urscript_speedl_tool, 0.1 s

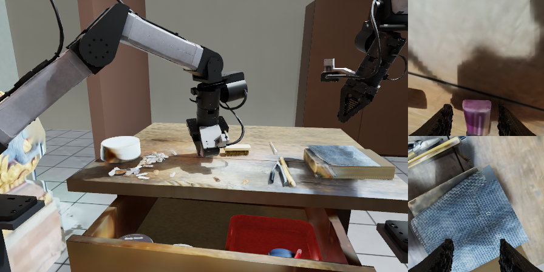R 343 155 694, -31 93 19, 55 1 84, 39. L 5 271 767, -4 95 31, -97 4 -24, 39. Camera 287, 0 29 96, 100 0 0

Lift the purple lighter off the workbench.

speedl(in_tool([0.000, 0.000, 0.000, 0.00, 0.00, 0.00]), a=5) # right
rq_move(147) # right
speedl(in_tool([0.006, 0.003, -0.004, 0.00, 0.00, 0.00]), a=5) # left
rq_move(151) # left
